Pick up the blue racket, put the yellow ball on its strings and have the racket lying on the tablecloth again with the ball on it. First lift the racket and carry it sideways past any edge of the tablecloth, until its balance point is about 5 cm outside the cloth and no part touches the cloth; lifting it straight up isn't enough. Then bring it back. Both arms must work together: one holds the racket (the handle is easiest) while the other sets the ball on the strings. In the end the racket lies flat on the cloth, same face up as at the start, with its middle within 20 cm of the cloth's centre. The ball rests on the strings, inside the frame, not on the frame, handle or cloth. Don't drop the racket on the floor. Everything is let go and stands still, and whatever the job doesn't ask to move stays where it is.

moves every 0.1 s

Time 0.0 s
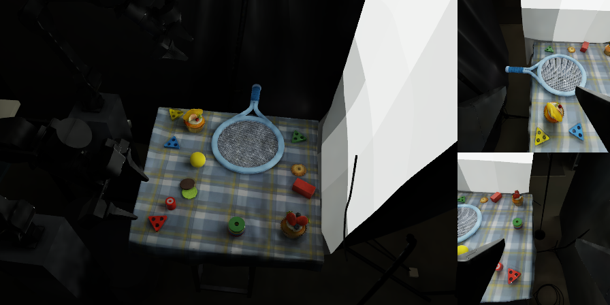C552 R458664345576564491490498401087 L474664469577564493491500400087

L506506502503505500500
L512512504507510500500
L521522506512517501493
L527528507515522501493
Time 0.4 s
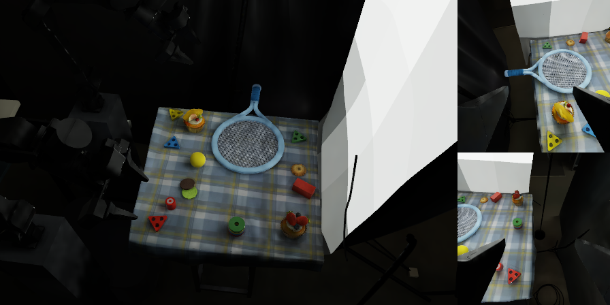C552 R458664345576564491490498401086 L479670471574566487474510404079

L530532509516524501494
L530533509517525501500
L530531509516525501492
L530531509516525501500
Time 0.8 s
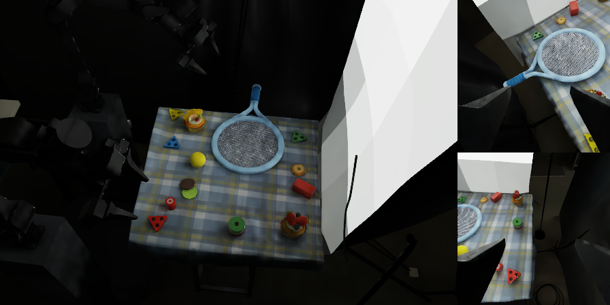C552 R458664345576564491490498401086 L491684475567571476443528423070

L531530510517524501492
L531532510517524501500
L530531510517525501492
L530532509516525501500
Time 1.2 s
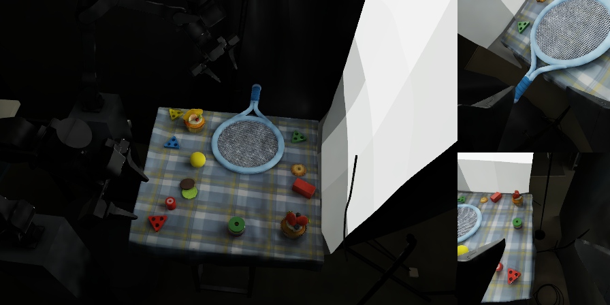C552 R458664345576564491490498401086 L503697479556578471420540455060

L530531510517525501493
L530530510517525501500
L530530510516524501494
L529530511516524501500
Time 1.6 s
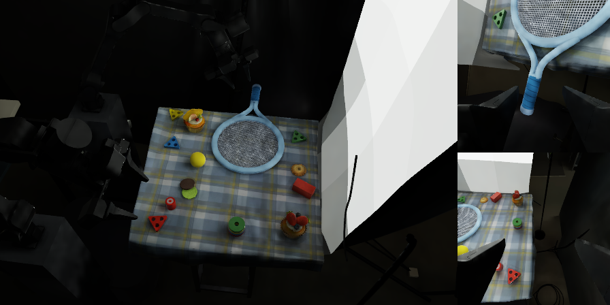C552 R458664345576564491490498401086 L514710483544585470411545495052

L523524508513519500495
L518517507510514500500
L509508502505507500500
L503501501502502500500
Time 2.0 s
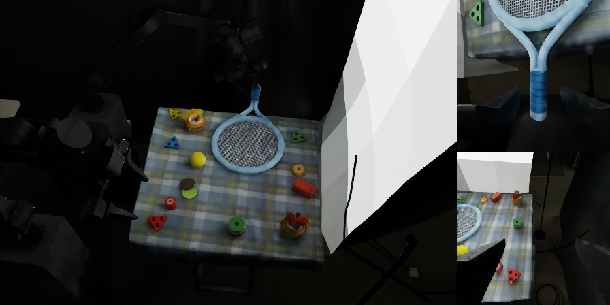C552 R458664345576564491490498401086 L520717486539588472411544515049

L500500499
hold
hold
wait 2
L505507498
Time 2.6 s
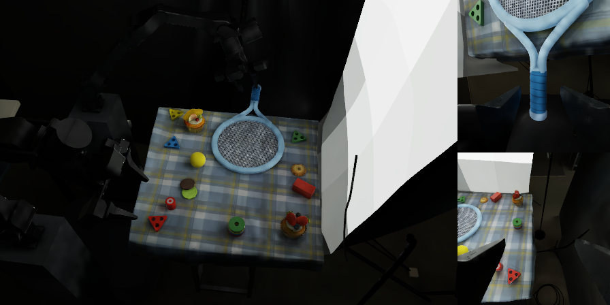C552 R458664345576564491490498401086 L520717486539588473411544514049

L509516496
L513524495
L515528493500501499500
L512523494
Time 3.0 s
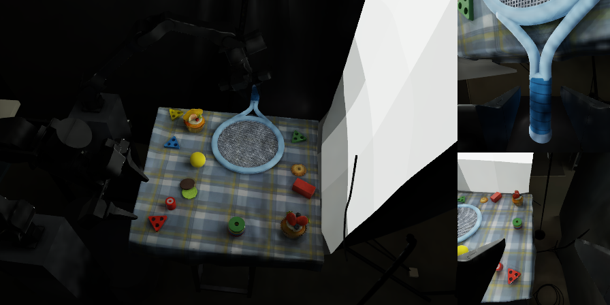C552 R458664345576564491490498401086 L524725484539588473411544515049

L508516494
L504508497
L502502499
hold
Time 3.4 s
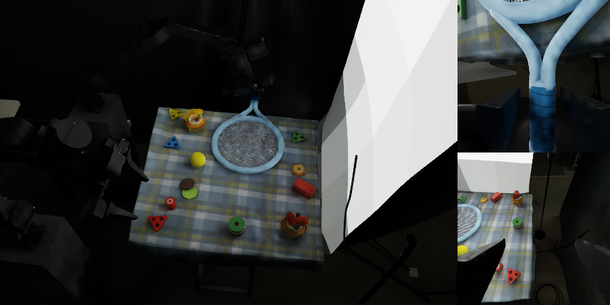C552 R458664345576564491490498401086 L526730482539588472412544515049

hold
hold
hold
L500500501500500500460
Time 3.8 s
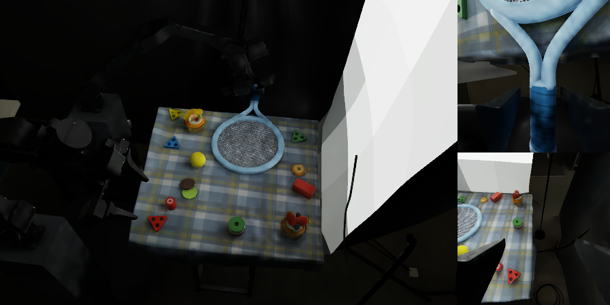C552 R458664345576564491490498401086 L526730482539588472412544515042

L500500500500500500460
L500501500500500500466
L500501500500500500477
L499501500500500501477
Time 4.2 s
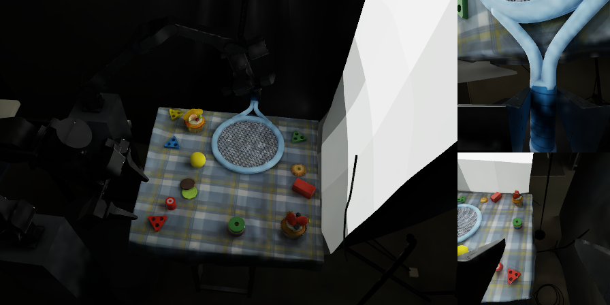C552 R458664345576564491490498401086 L526729482539588472412544515024

L500501500500500501477
R502506508499497502500 L498489501
R505510516499495504500 L495479503
R509520531498489508500 L487471510499491500490
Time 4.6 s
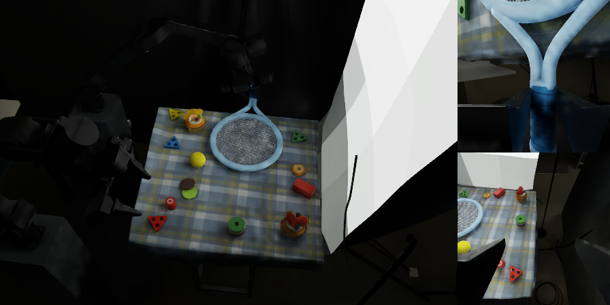C552 R460667349574567494495497400086 L524725483538588473411543514024

R512527541497486510500 L481465514499482499490
R514532549496483512496 L477477516499474500490
R514534552496482513500 L477490517498470500490
R514533553496481513500 L477498518498468500490
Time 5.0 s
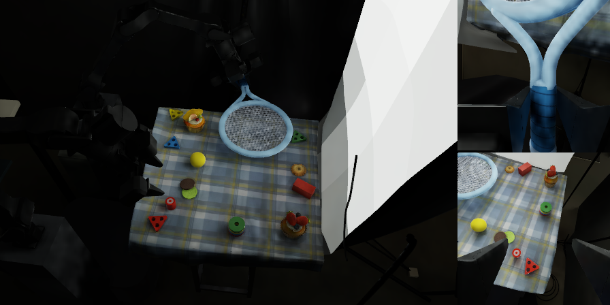C552 R465680369561579506520493402081 L516718490545588488411543482024

R514534553496481513500 L477498518498468500490
R515533552496482512500 L477497517498469500490
R515533552495482512500 L477498517498468500490
R514533553495482513500 L477498517499468500490
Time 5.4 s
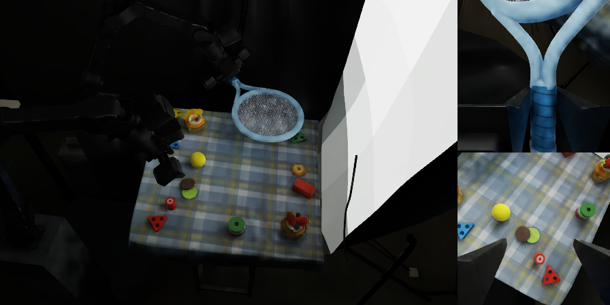C552 R471694390543589514545492411082 L506717496545589509428542445024

R514533553496481513500 L477498518499468500490
R513531550497482512494 L477498517498469500490
R513530548497483511494 L477497517498469500490
R510522535497488508500 L481498514499475500490
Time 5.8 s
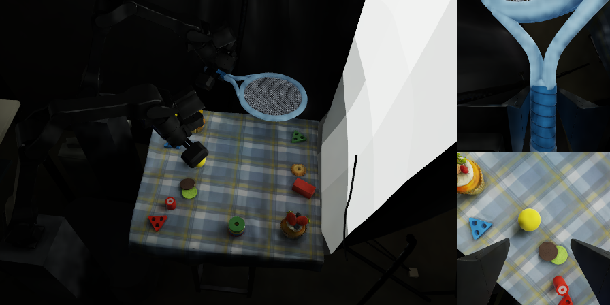C552 R475706409524595518566498425076 L497716503537589526457541420024

R506514525498491506500 L486498510499481500490
R503506511499496503500 L493498505500490500490
R502501504 L498498501
L501498500
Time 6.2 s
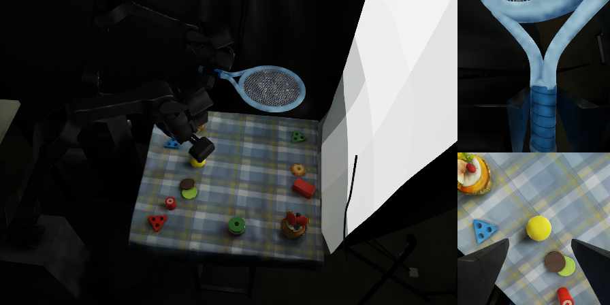C552 R476709414519597518570499429077 L494716504532589531467541415024

L501498501
L501498501
L501498500
hold
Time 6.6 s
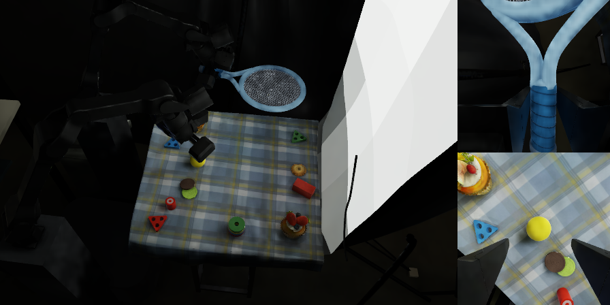C552 R476709414519597518570499429077 L495716504533589531467542415024

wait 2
R501503500 L505499496500506500490
R501507500 L509499491500512500490
R501511501 L516499483501522499490
R502515502 L519501478501528499490
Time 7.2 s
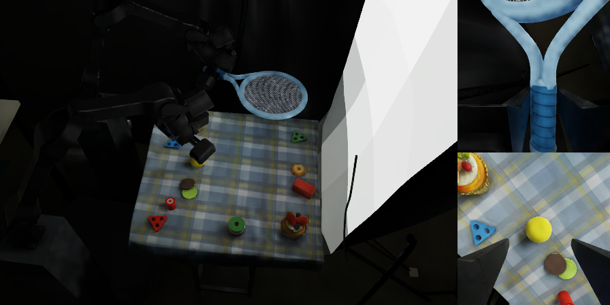C552 R477712414519597518570499429077 L499715500539589524451542424024

R503519503 L521501476502530500490
R504520503 L521500476501530500490
R504519503 L521500477501530500490
R503518503 L521500476501531500490
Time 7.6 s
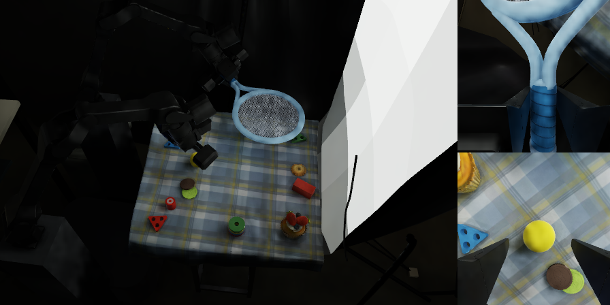C552 R478720415519597518570499429077 L507716491546589505424543451024

R503514502 L521500475502531499490
R502512502 L520501475502530499490
R502510502 L521508476501529500490
R502510502 L521515475501528500490
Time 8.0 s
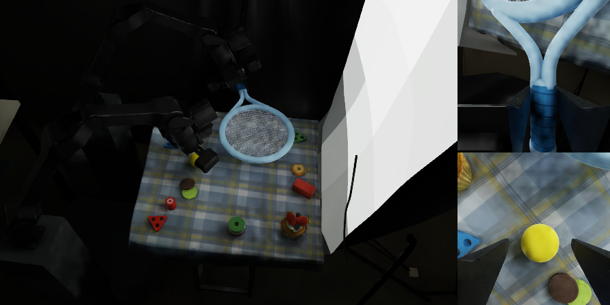C552 R479724416519597518570499429077 L516718482545588486411544486024

R502508502 L516520481501520500490
R501508502 L511521487501512500490
R501504501 L505512493500505500490
L502504498
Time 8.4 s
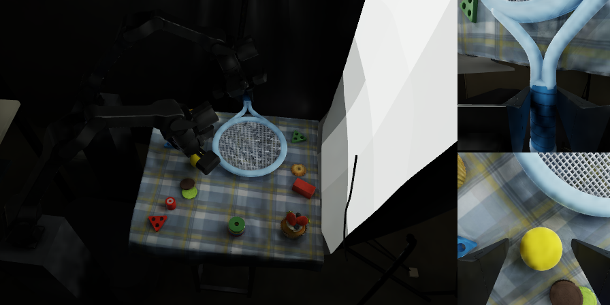C552 R480727416519597518570500429077 L519724477543588480410544501024

hold
hold
hold
R500500500500500501462
R500500499500500501462
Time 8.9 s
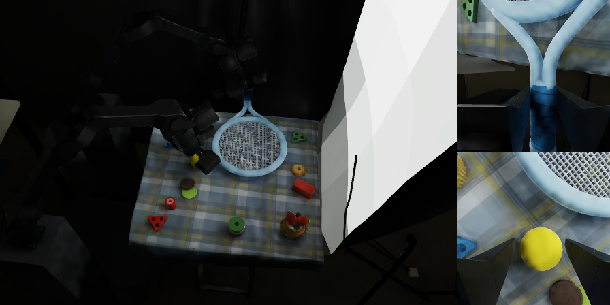C552 R480727416518597518570500429051 L519724477543588480410544500024

R500499500500500500477
hold
hold
hold
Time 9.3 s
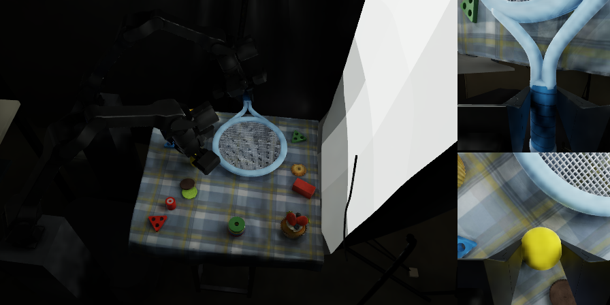C552 R480727416518597517570500429039 L519724477543588480410544500024

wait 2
R499489499
R497479498
R504461499503502496500
R512449501506504492500
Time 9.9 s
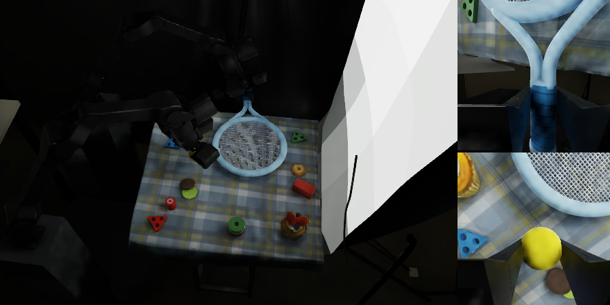C552 R480716416522596519569499428039 L519724477543588480410544500024

R530460508511509484500
R543478515515512478500
R550493518517513476500
R551494518517513476500
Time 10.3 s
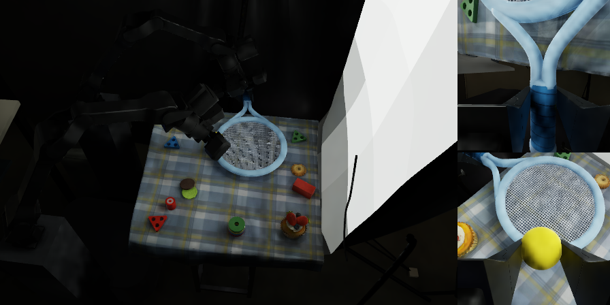C552 R497708422551580532556497417039 L519724477543588480410544500024

R553499518516512479500
R554505519514510481500
R547516515508506489500
R538522513503502495500
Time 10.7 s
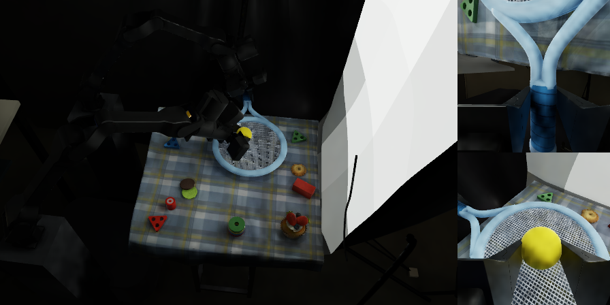C552 R517712429571561535545500411039 L519724477543588480410544500024

R523520508
R511518503
R503509502
R501502501
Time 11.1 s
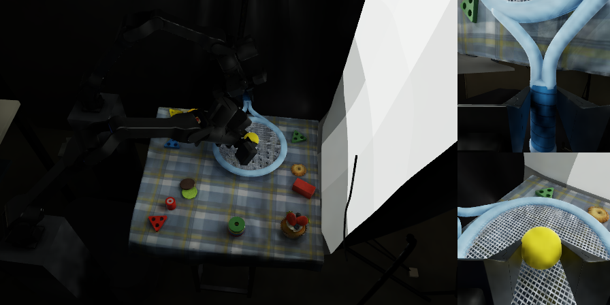C552 R521718430571561535545499411039 L519724477543588480410544500024

hold
hold
hold
R500500500500500500525
R500500500500500500525
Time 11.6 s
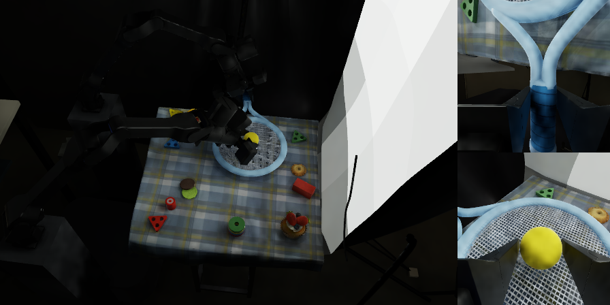C552 R521718430571561535545499411059 L519724477543588480410544500024

R500500500500500500513
hold
hold
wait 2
R494496497 L501504500
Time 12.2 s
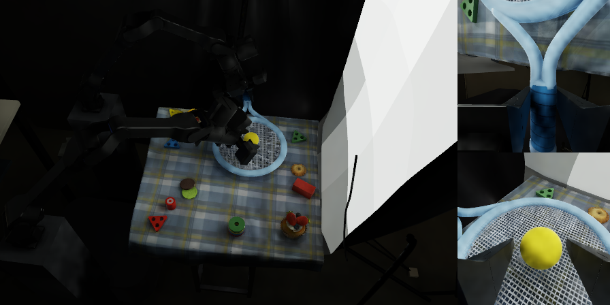C552 R521718430571561535545499411064 L520724477543588480410544500024

R489491495 L501507499
R479484490 L501508500
R472479487 L500508500
R469476485 L500507500
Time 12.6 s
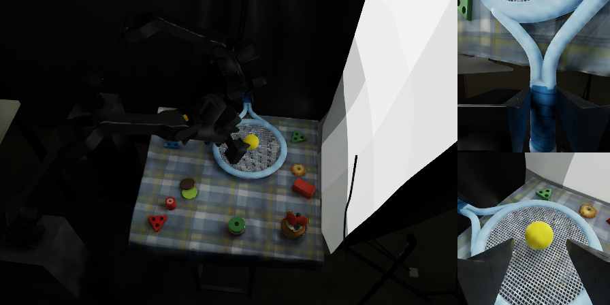C552 R512711426571561535545499411064 L520727477543588480410544500024

R470475484 L500507500500499500490
R476480487 L500508500
R482487491 L500508501
R492494496 L500505501
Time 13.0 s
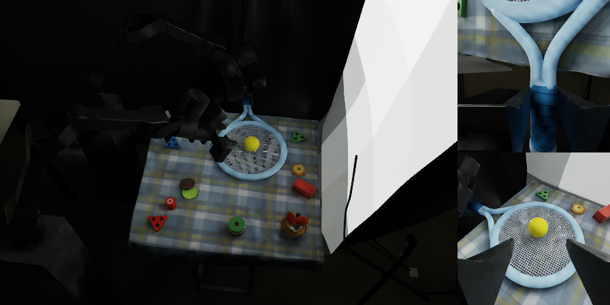C552 R504703421571561535545499411064 L520729477543588479410544499024

R497498498
hold
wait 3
L500501500500500500529
L499501500500500500529
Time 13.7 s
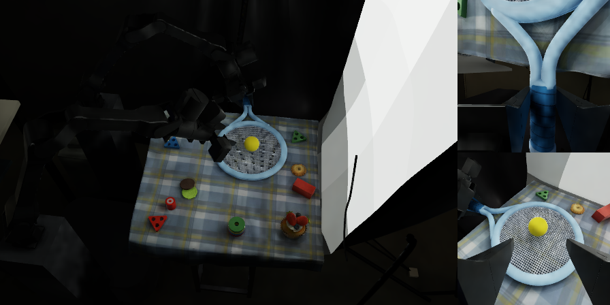C552 R503703421571561535545499411064 L520730477543588480410544499036

L499500500500500500527
L500500500500500500506
hold
L501498500
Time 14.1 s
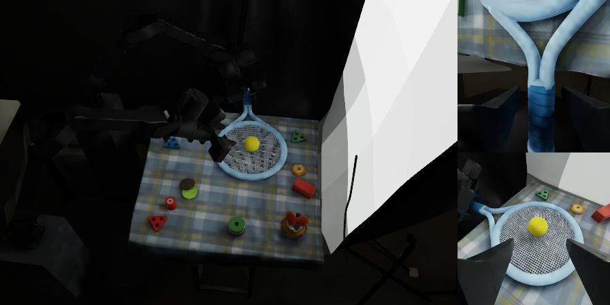C552 R503703421571561535545499411064 L520730477543588480410544499052

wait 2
L496491502
L492483503
L485470506
L481460508
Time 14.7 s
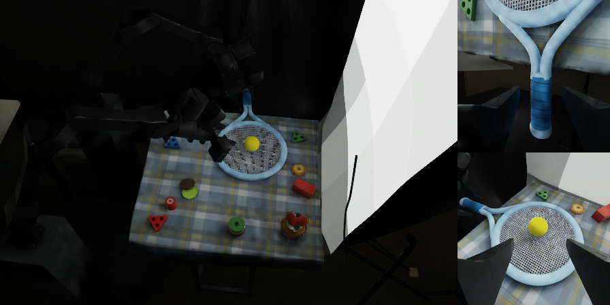C552 R503703421571561535545499411064 L516721479543588480410544499052

L484465507
L488473505
L494488502
L498496501
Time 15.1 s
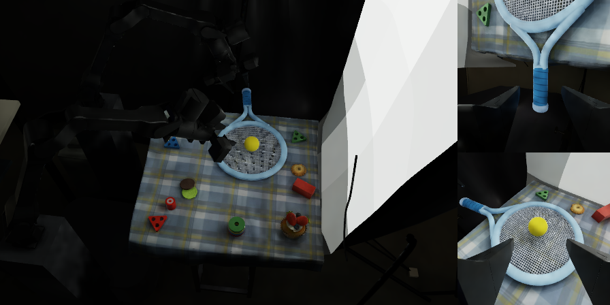C552 R503703421571561535545499411064 L512712480543588480410544499052

hold
hold
hold
hold
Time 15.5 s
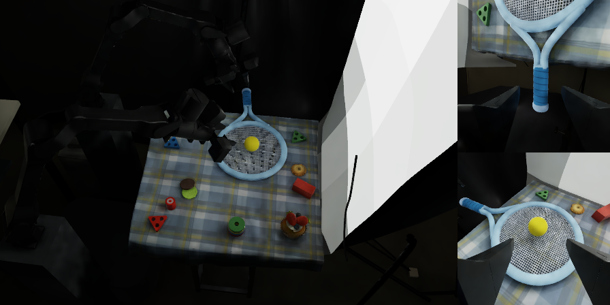C552 R503703421571561535545499411064 L512712481543588480410544499052

hold
hold
hold
hold
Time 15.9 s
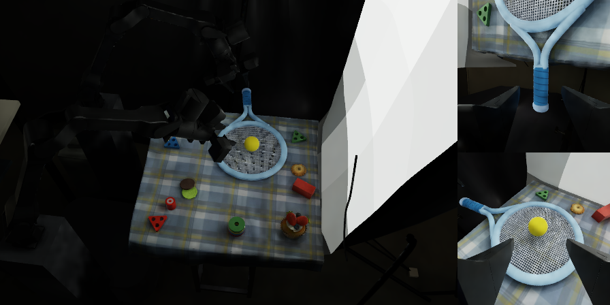C552 R503703421571561535545499411064 L512712481543588480410544499052

hold
hold
hold
hold
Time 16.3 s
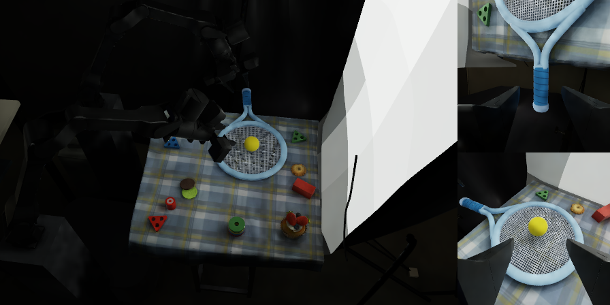C552 R503703421571561535545499411064 L512712481543588480410544499052

hold
hold
hold
hold
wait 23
done
